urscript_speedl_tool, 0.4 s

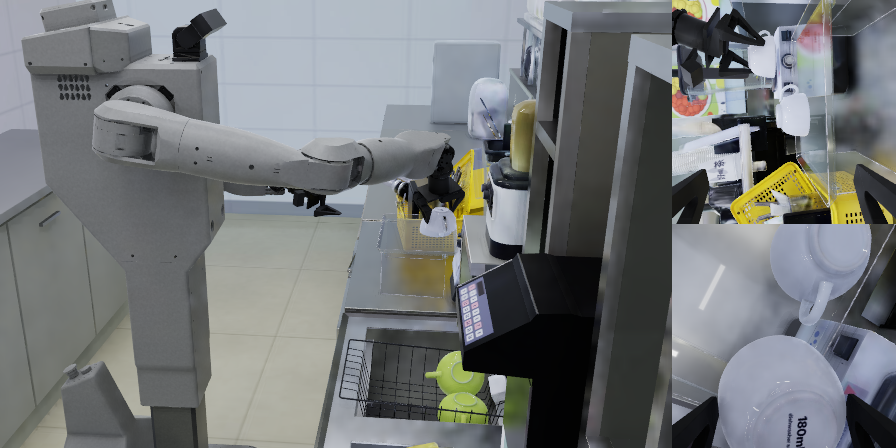R 280 669 1915, 9 93 36, 91 -23 36, 78. L 11 683 2092, 87 14 -48, -12 99 6, 89. Base. Head 0 55. Camera 915, 0 34 94, 100 0 0

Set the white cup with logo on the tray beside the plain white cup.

speedl(in_tool([-0.009, -0.014, 0.048, 0.03, 0.01, 0.02]), a=5) # right
rq_move(149) # right
speedl(in_tool([0.000, 0.000, 0.000, 0.00, 0.00, 0.00]), a=5) # left
rq_move(1) # left
set_base([0.000, 0.000, 0.007])
set_head([0.00, 0.00])
